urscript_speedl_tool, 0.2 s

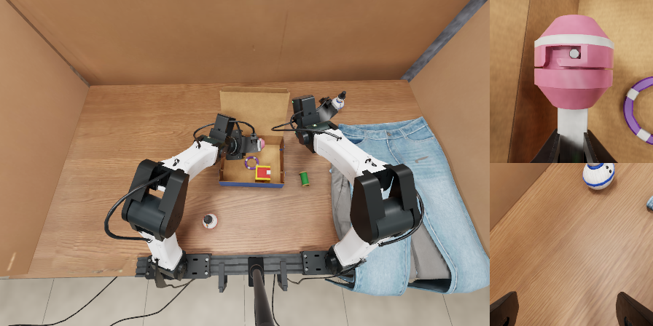R 227 684 441, 33 66 68, 66 36 -66, 58. L -7 757 369, 48 79 39, 6 41 -91, 16. Camera 826, -1 93 36, 100 1 0

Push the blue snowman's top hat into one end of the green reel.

speedl(in_tool([0.088, 0.034, 0.229, 0.29, 0.89, -0.39]), a=5) # right
rq_move(92) # right
speedl(in_tool([-0.029, 0.028, 0.064, 0.01, 0.02, 0.00]), a=5) # left
rq_move(255) # left
